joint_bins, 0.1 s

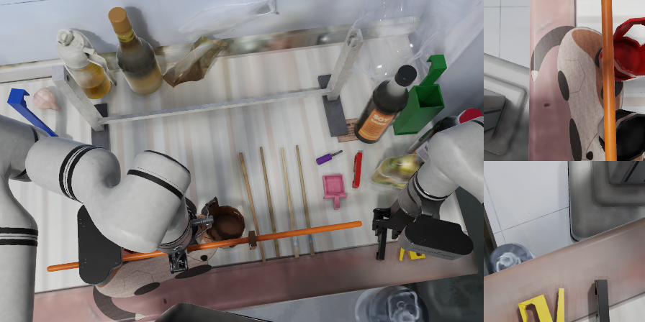R joints 63 74 -129 -65 -90 -97 35, 326 -244 52, -20 -1 -98, -1 100 0, 26. L joints -81 -76 110 112 74 113 -31, 198 123 177, -5 4 -100, 94 35 -3, 10. Camera 137 6 892, 31 7 -95, 21 -98 0

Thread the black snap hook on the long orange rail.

124 130 126 127 125 132 128 104 128 128 128 128 128 128 128 0
